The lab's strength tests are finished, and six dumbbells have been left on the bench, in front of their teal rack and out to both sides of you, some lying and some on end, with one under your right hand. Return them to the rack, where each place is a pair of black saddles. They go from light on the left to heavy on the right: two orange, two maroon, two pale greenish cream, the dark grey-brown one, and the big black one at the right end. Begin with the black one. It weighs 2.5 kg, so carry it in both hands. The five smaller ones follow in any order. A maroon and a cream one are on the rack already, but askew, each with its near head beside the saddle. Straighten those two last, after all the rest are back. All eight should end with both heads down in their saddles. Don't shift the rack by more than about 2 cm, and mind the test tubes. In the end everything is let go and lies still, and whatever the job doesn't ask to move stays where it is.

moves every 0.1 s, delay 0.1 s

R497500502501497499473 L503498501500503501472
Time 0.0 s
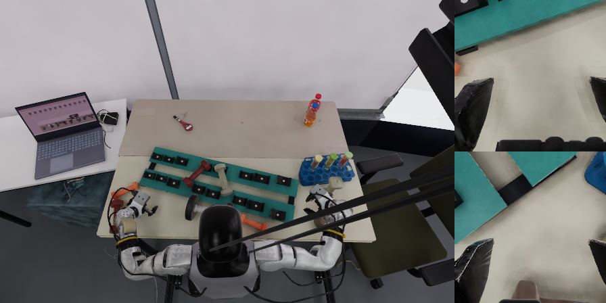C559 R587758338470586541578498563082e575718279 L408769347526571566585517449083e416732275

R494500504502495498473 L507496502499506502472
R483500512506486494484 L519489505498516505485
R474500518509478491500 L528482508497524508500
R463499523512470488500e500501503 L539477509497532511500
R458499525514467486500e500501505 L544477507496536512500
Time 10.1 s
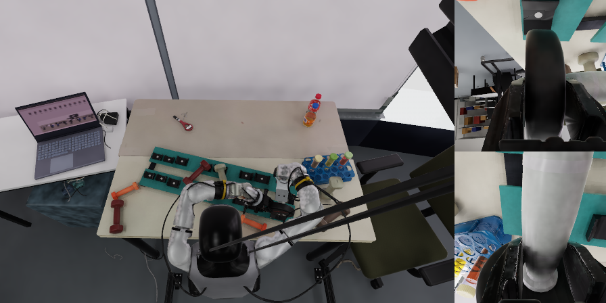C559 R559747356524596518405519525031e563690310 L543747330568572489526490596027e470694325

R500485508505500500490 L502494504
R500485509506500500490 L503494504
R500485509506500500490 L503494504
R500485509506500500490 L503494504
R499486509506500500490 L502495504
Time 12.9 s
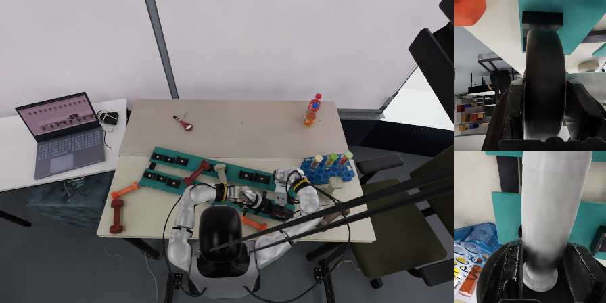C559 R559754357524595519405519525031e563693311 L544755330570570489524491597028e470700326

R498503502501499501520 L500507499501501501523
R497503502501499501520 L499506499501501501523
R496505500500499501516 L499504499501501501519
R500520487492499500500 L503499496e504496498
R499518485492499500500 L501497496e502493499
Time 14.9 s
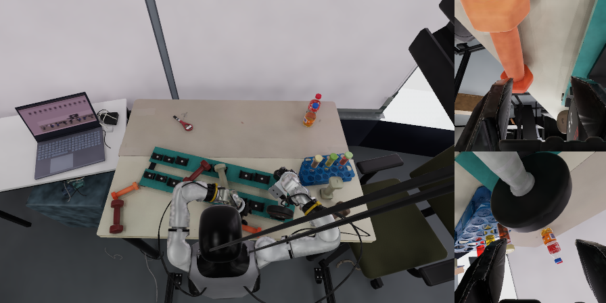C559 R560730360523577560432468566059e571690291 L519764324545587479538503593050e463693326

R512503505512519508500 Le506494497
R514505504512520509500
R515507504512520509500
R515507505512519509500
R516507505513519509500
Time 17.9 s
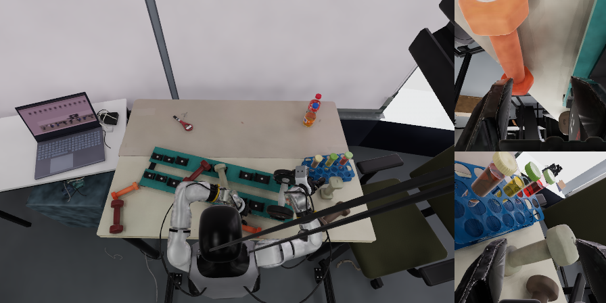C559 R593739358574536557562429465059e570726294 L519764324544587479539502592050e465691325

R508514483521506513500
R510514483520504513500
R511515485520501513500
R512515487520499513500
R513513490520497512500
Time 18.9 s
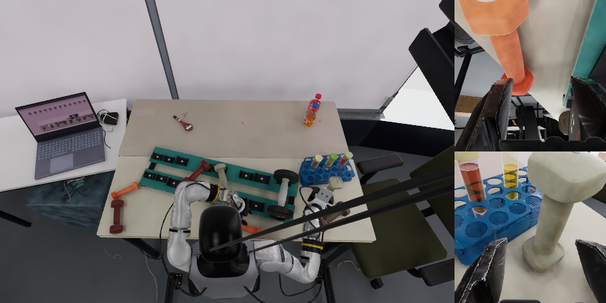C559 R604754350557532576581495442059e565738271 L519764324544587479539502592050e465691325

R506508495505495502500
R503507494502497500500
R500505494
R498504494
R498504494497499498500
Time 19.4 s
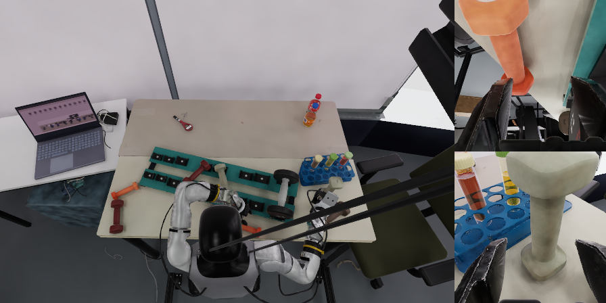C559 R607756350552528581584504445059e564739271 L519764324544587479539502592050e465691325

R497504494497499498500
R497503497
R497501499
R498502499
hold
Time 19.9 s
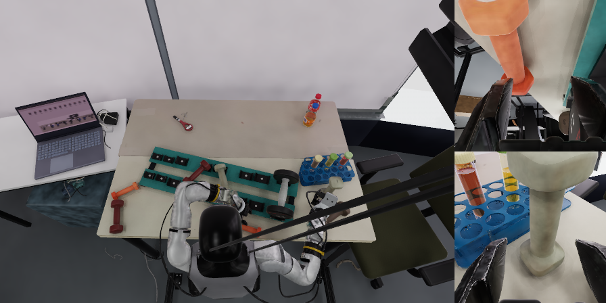C559 R607756349551528581584502446059e564739269 L519764324544587479539502592050e465691325

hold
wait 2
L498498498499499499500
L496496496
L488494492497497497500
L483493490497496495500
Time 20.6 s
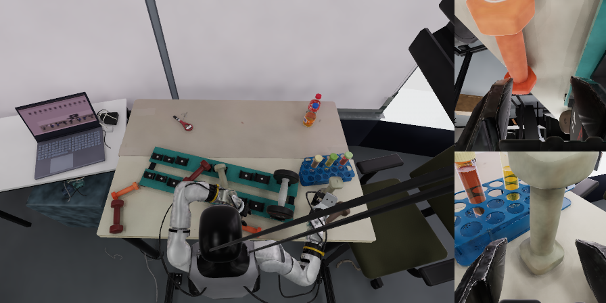C559 R607756349551529581584502446059e564739269 L518764323545587479539502592050e464690325

L481497489497495494500
L484504486498497494500
L492508489499499496500
L498509492
L501506497
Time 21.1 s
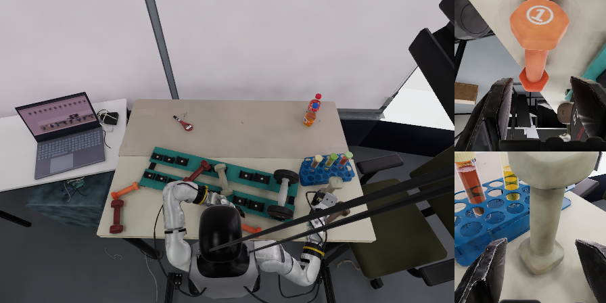C559 R607756349551529581584502446059e564739269 L512763319553582480532502595050e455690325

L500503498
hold
hold
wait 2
R508502507 L505509497
R516503514500500499500 L510516494
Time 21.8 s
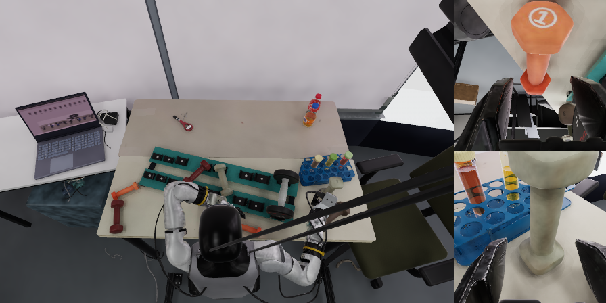C559 R607756349551528581584501446059e564739270 L513765318553582480533502594050e456692325

R522508520 L515522494
R523511522 L517524495
R517513516 L513519498
R512510510 L510513499
R506508504498501500460 L505506502501499500460
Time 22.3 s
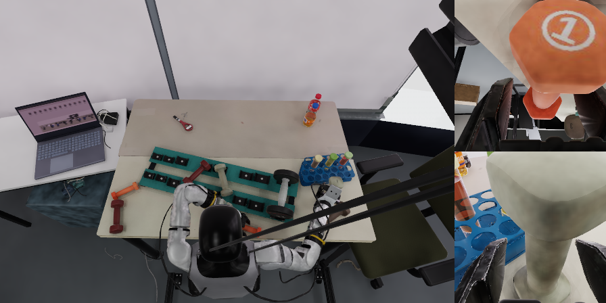C559 R614758358551527581584501446059e565738281 L518774315553582479534503594050e462700327

R502503503499500500460 L502503501501499500460
R500501502500500500460 L500501501500499500464
R500500502500500500471 L500501499500500500478
R501488504503500498470 L501497500500500500478e503494499
R502475507505499496470 L501493500500500499478e503491498
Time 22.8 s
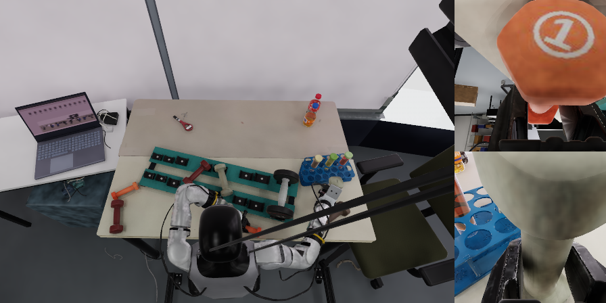C559 R615760359552528581584500446031e565738283 L519775315553582480533501594023e463700327

R501464508506497494490 L499485502500498499490
R499455507507495491490 L499478504500496497490
R492443505509490484490 L491468515501491496490
R485433504511484477490 L483461523501487495490
R474426507512477470490 L473459532503482495490
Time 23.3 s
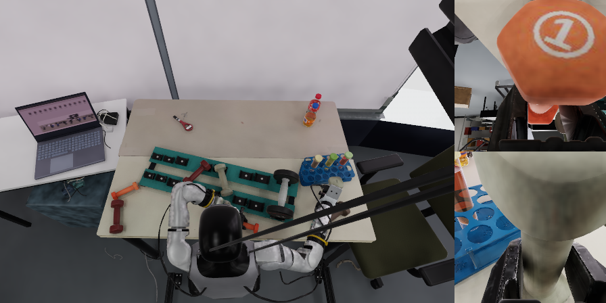C559 R614757357549530582586494450031e567736280 L516770318553583484529500596023e461695326

R468426509513475466490 L467461533504480495490
R462428512514474465490 L462466533504479496490
R458430513515474465490 L460468536505478496490
R456435513514475465490 L459471537506478496490
R454437513515475465490 L457474540507477497490
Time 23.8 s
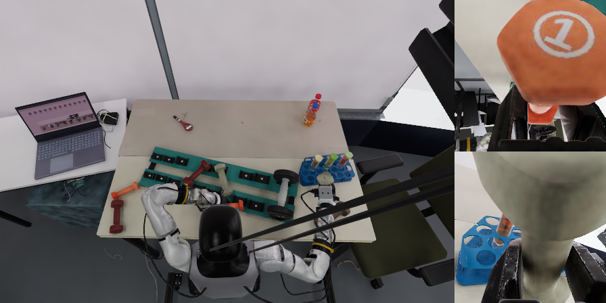C559 R600739358521508597589457484031e570731272 L498753336559580512493490599023e440683317

R452443514514476466490 L455479540508477499490
R451449514514477467490 L453481542508477499490e470505477
R449456515513478468490 L451485545509476501490e474509481
R448459515512479469490 L449487547510477502490
R446464516511479470490 L450488548511478503490
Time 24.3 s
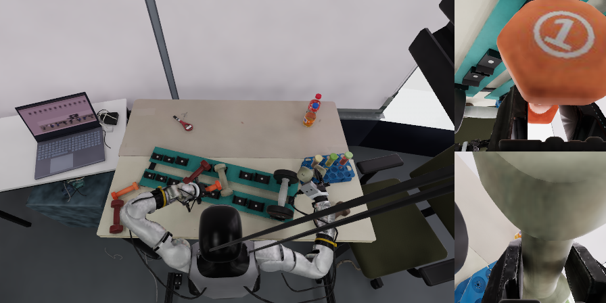C559 R580725364484497599560420507031e572727275 L475747352548578540457481588023e426683306

R446467517511480471490e504492525 L448488549511478503490
R444474516510480472490e502493526 L445493547510477505490
R446480515508481472490 L443494547511477506490
R445488514505482472490 L442496546511478506490
R444494512503482473490 L442497546512478507490e500513509
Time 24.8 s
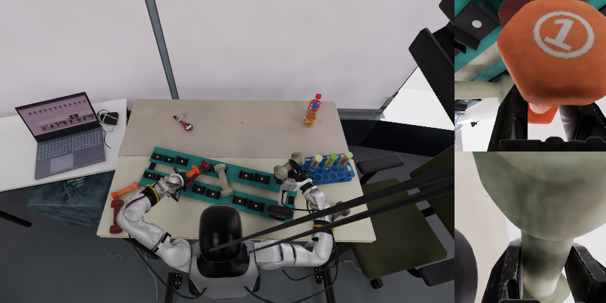C559 R558722370456506590519403516031e573724284 L453747367526576559435469570023e423685304

R445502509500483475490 L444498545512480508490e502516512
R448507508499484475490 L445496545513480509490
R451515505497486475490 L446493546516481509490
R454517504496487475490 L444495544516481510490
R457523500494488475490 L445496539516481510490
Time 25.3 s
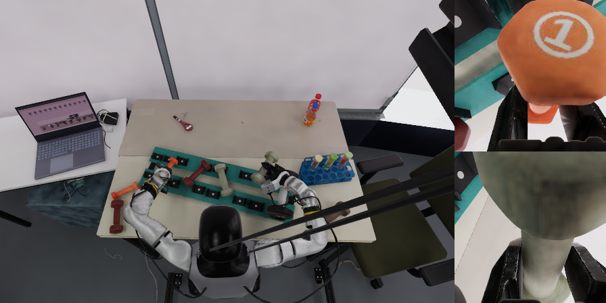C559 R534731371440536572469407521031e572720294 L427754381495573569424453544023e425693311

R458525498494488475490 L446495536516482510490
R464526495494489475490 L454494527515484509490
R468529493494490474490 L461490523514487508490
R475523494496491478490 L477486517511492505490
R480519495497493482490 L480483512509494505490
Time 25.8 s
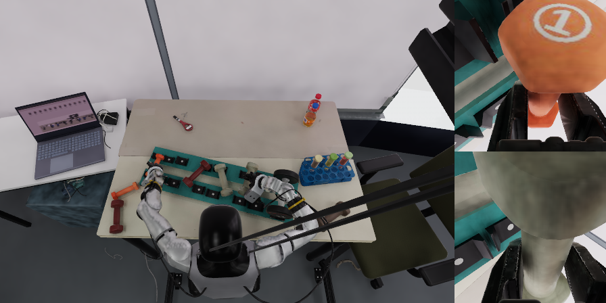C559 R516751364454574549424438521031e567721305 L407762391469561573425437521023e430707318

R487507499499496489490 L489484507506497502490
R491498503501499495490 L493485507506498502490
R494489507503500500490 L495485507505498501490
R493485510505501503490 L494485507505498501490
R492482511505501504490 L495484507505499501490
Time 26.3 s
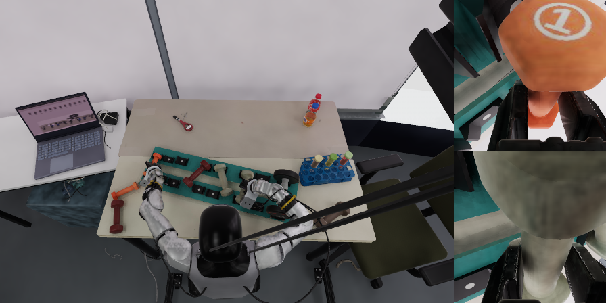C559 R514760360466584541413455520031e563723309 L405762392466559573426435518023e431709319

R492482511505501504490 L495485506505499501490
R492482511505500504490 L496487505504499501490
R492482511505500505490 L496490504503499501490
R493485509504500505490 L497494502
R497491505503501503490 L498497501
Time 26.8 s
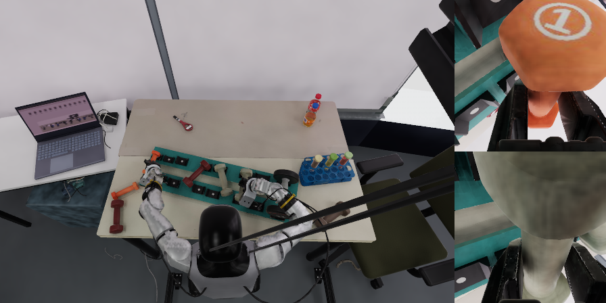C559 R513758362465583543413453518031e563723310 L404759393464556575427434514023e431709319

R499494504
R499496502
hold
hold
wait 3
R502507501502501500490 L499504500499496500490
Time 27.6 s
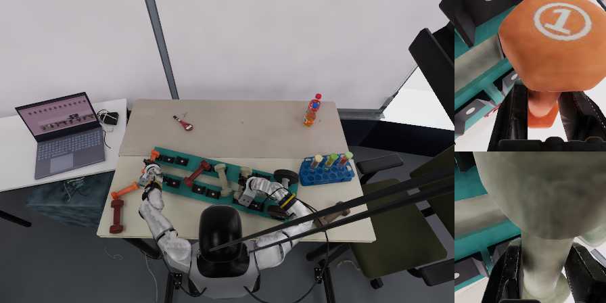C559 R512756363463581545415451518031e563723310 L403758393464555575427433514023e431708319

R504514501504502499490 L498508500498492499490
R505520501504502499490 L496511499498491500490
R503521501503501498490 L497514498498493499490
R500518501 L497512498499496500490
R500517499 L496510498
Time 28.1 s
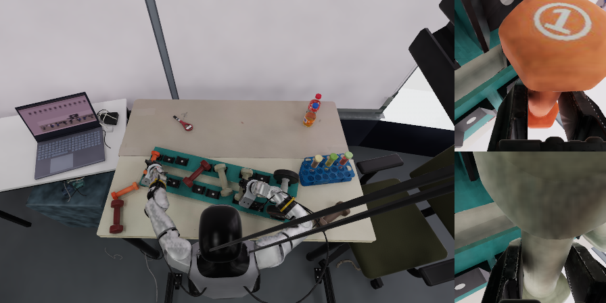C559 R513761363464579550415450516031e563726308 L403761394458557571425434509023e435712321

R502514498 L499508499
R502511498 L500506499
R501508498499500500517 L500504499500501500518
R501507498499500500517 L500504499500501500518
R501506497498500500515 L500504498499500500514
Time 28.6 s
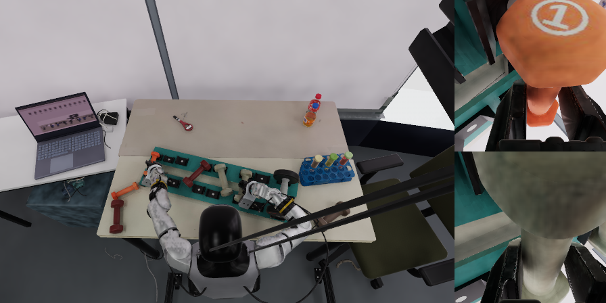C559 R513763364463577551415449516038e563727307 L403762394457555572425434507031e436714321

R503510494496500498500 L499508495497500500500
R505508492496500497500 L501507493496500500500
R506505491496501497500 L503503492496500500500
R508498487495501497500 L506499488497500500500
R508493483494501497500 L507497485
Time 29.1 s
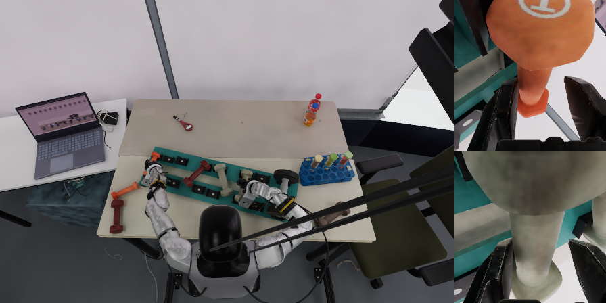C559 R513761364463577553415449515047e563726307 L403760394457555572425434506039e434711320

R518484480488502494513 L509493474496499496516
R524478478483502491513 L512491467494497492516
R536475477479503487508 L513497456491495483509
R545478474476503486500 L511507447488494476500
R558482473476506485500 L492511440487490475500
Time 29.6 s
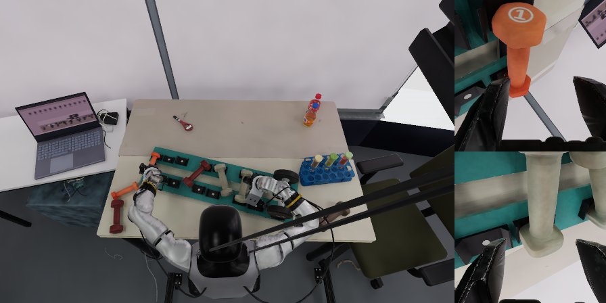C559 R521750360473585545411460523060e566717308 L403753384457559568420440502054e426699313

R561486472477507487500 L491515442487491475500
R568495469479510488500 L480518442486490479500
R569499469481512490500e508475480 L477517443487491482500
R571508467484514491500e507477477 L473517443487492485500
R571515465484516492500 L469515443487493488500
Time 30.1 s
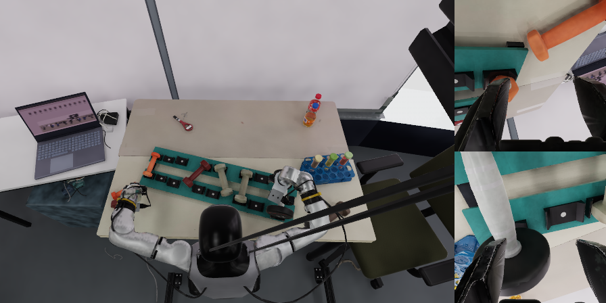C559 R548739353496597526410485540060e570704303 L393755357468580551405469489055e416694295

R570524463485518492500 L467515445486494491500
R570525464487520492500 L466514445486494493500
R570528462488521490500 L471513453488496495500
R570531461489522489500 L475512460489497496500
R567532460490522488500 L484511473492499497500
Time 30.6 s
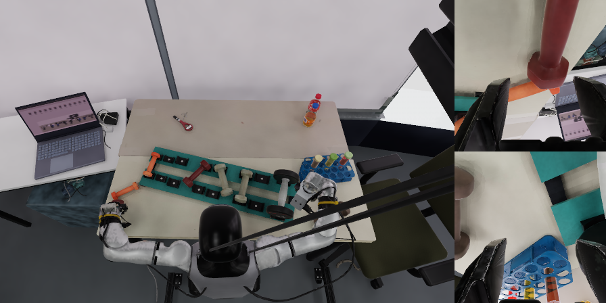C559 R579746342513599511425502566060e573699295 L377759332476591534404482479055e413695285

R565532459491521488500 L491508484494501498500
R557530462492518489500 L499506494496502499500
R548528465494515490500 L501505496496502500500
R532523472494510493500 L503505497497502500500
R523516477494506495500 L503505497497502500500
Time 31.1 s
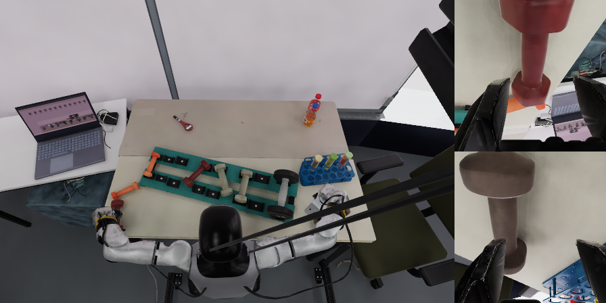C559 R600757333525597504443512581060e573701294 L374760327477592531404483478055e413695285

R515509481494504496500 L503505497497502500500
R511507481493503497500 L503505497497502500500
R508506481493503498500 L503503498
R509505481493503498500 L502502500
R508505482493503498500
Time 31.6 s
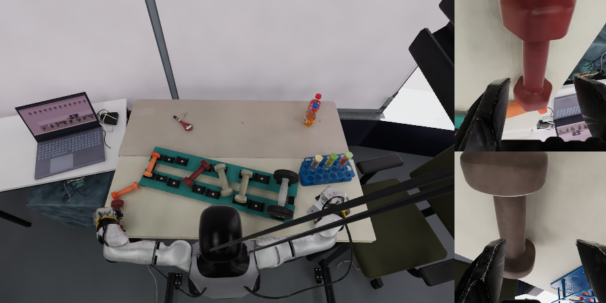C559 R602759333527596505445511582060e574702294 L374761326477593529404483480055e413695285

R508505481492503498500
R506504485494502498500
R504502490496502499500
R502501496
hold
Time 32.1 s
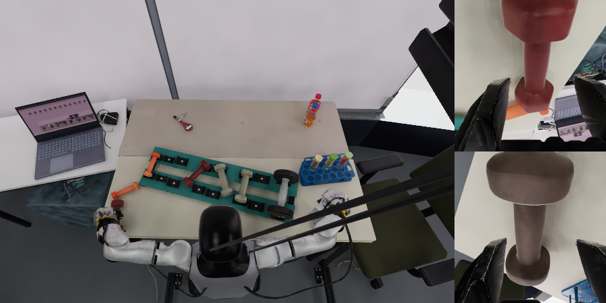C559 R604760328529596498447518583060e574702294 L374761326478593529403483481055e413695285

hold
hold
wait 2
R501503498 L499509504
R503506496501502499500 L498517508
R506514494 L495526510501499500500
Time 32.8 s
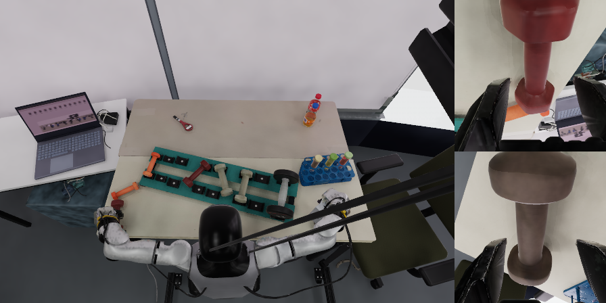C559 R605760328529596498447518583060e574703294 L374762327478593528403482481055e413696286

R508518496502502498500 L493527512503499500500
R509521498 L492520509503498500500
R511522498 L491510506503497500500
R509517499 L493502503503497500460
R508512497 L495500501502499501460
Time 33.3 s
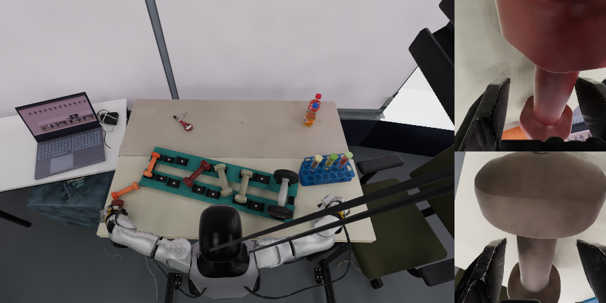C559 R607769326529596498449517584060e574706294 L374773331479593529403483483055e414702296

R505505497499501499460 L495498498501499501460
R503503498499500500460 L500500499500500499475
R502501499500500500460 L500500498500500499475
R501501501501500500470 L500500498500499499475e498502495
R505492502502501498470 L499495500501499500490
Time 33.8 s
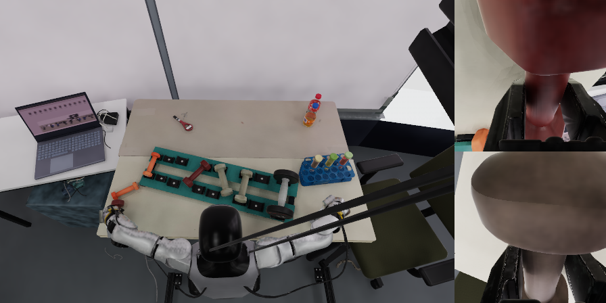C559 R609772326530595497450519584032e573708296 L372773332477593530403482482026e414703297

R509484503503502496470 L497490501
R509474504503502496490 L499483502
R509465505503502495490 L498477504
R501455514502498495490 L510471509501501499490
R495447522502495494490 L523470510498502496490
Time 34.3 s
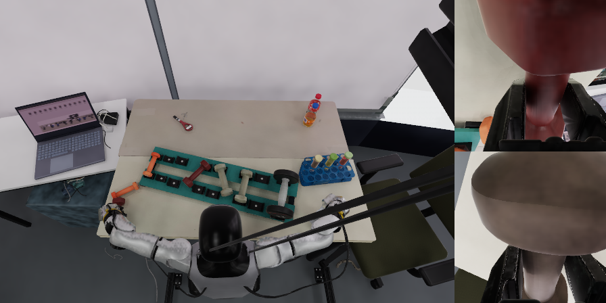C559 R608768326530595496448520583031e573707296 L375769333481593530403486482026e414700295

R481446532503489496490 L539471519497506494490
R472448536503485497490 L547474523496509494490
R468448535505483496490 L551476528498512496490
R467448534507483495490 L552477532500513497490
R463449534510483496490 L555478539504515498490
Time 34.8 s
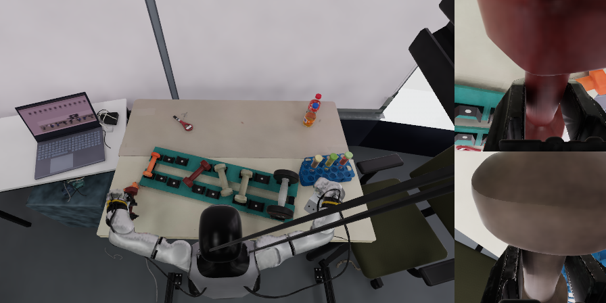C559 R597750338534594503432523570031e572701298 L392758342493596527400495492026e416694296

R459449535513482497490 L555480542506514499490
R455451536516482498490 L556483547508514499490
R452452534517482498490 L555484551509513500490
R449456533519483499490 L551488553511511501490
R444459533520483500490 L548490556513509503490e524508530
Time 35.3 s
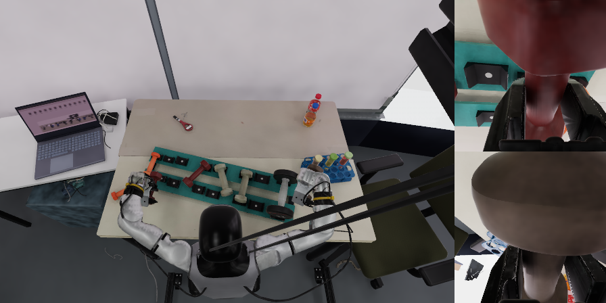C559 R580737349534592521417518552031e571698299 L413754357500596530401496513026e421692305

R440467532519483501490 L543493554513506504490
R437472531518483501490e493494514 L543491555514506504490
R438483527515486502490e492495517 L532491548514503504490
R440495523512488501490 L524493541513501504490
R445514516505493502490 L514494527509500503490
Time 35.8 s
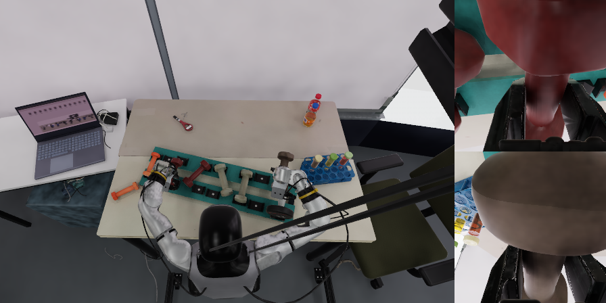C559 R550731360521586546404508528031e568698305 L433759378498592539404487526026e433698319

R449518512503495502490 L506492518507499501490
R461525504498501502490 L501488513506499500490
R473531497495504500490e487507517 L500487511506499500490
R487529493494506499490e492502510 L502486510505500500490
R495525493495506498490 L501486510505500500490
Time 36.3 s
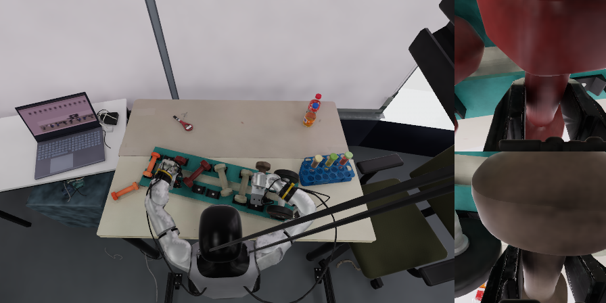C559 R533749357518592535403510523031e562706315 L436761381496591541405484525026e437700322

R497510498499504499490 L501486510505500500490
R497500502502502500490 L501486510505500500490
R498490507505500500490 L501487508505500500490
R497486510506500500490e499489501 L500490507504500500490
R496484511507500501490e499488501 L501494504
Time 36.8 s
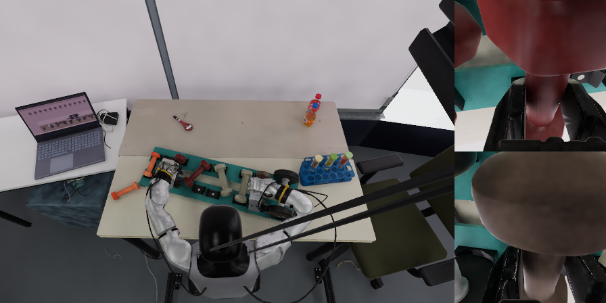C559 R533759352522594525405516526031e561708316 L436758383496590544404484525026e437700322

R496483511507500501490 L500498501
R495484510506500501490
R495484510506499501490
R495485510506500501490
R496490507504500502490
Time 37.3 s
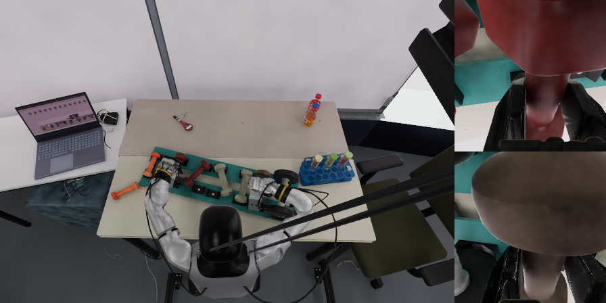C559 R533757354522594527405515526031e561705316 L436757384496589545405484525026e437699322

R499495504
R500498502
hold
hold
R501506499501501500490 L500505502503500499490
R503513497 L500510503505500499490
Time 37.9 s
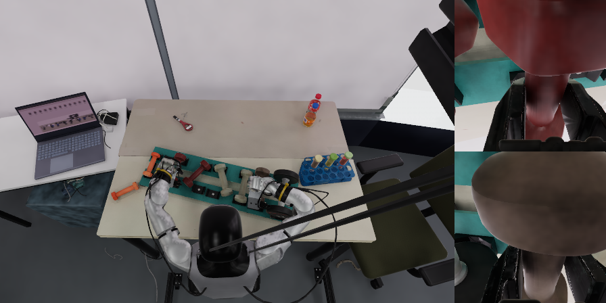C559 R532755355521593530405513527031e561705316 L436757384496589545405483525026e437699322

R505519497 L501514503505500498490
R505522497501501499490 L503517501503501498490
R504520498 L504514501
R502517498e498500502 L502512501
R500512499e497497503 L501508501
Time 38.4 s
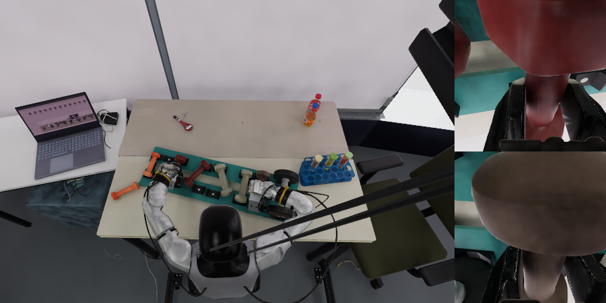C559 R533762354521593531405512529031e562707315 L436763385497586550405482524026e435702321

R501510498 L502507500
R503508498499501499518 L502505500500500499518
R503507498499501499518 L502504500500500499518
R502507497498501499515 L502505499499500499514
R502515489494500499500 L500510493496500500500
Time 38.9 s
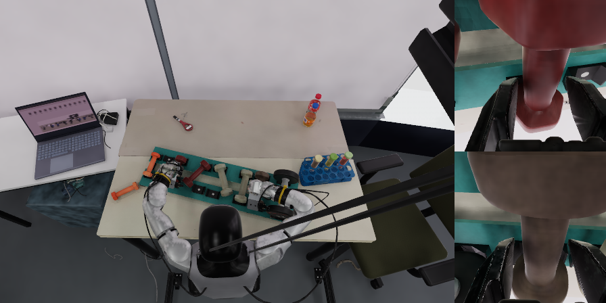C559 R532760357521591536405510530047e561706316 L436762387498584554404482523041e435703321

R502515489494499499500 L500511493496500500500
R501515488494499499500 L501510493496501500500
R501513490495499499500 L501508495
R501509493496499499500 L501505496
R501505496 L500503498
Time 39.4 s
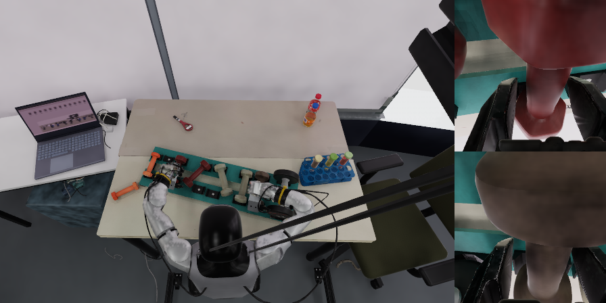C559 R533763355522592533405512529048e561707316 L436764385498586552404483524042e435703321

R500503498
hold
hold
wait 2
R499497499 L500498498
R499495499 L500495497
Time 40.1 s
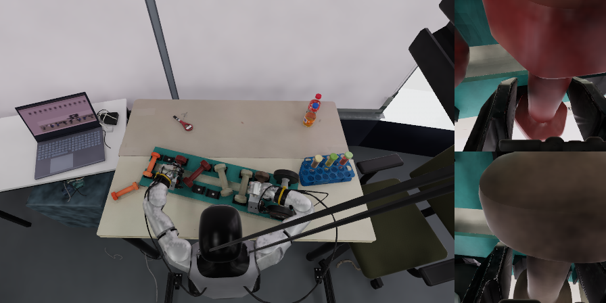C559 R533764354522592531405513528048e561707316 L436764385498586551404483524042e435704321

R497487496 L500488493
R495479495 L501479491501499498500
R485467496502495503511 L500473487503492491509
R477459498503490505511 L495470483505485484509
R462464507504483507507e490479507 L488474485507477479505
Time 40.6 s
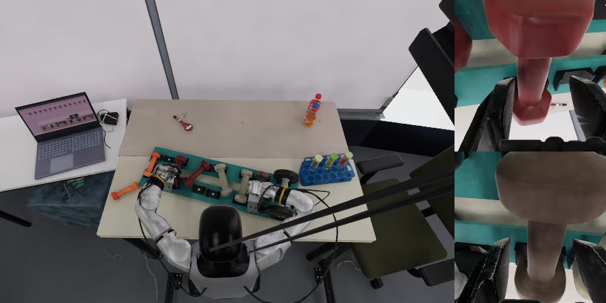C559 R532758353522592532405513528052e562704316 L433759382496586552403484520046e430700317

R452474514504478507500e483484515 L485480488508473477500
R445488518504476506500 L481488491509469477500
R447498520503478505500 L477492492509466477500
R449501523504481503500 L476496493508465479500
R450503525505482501500 L472496494509464480500
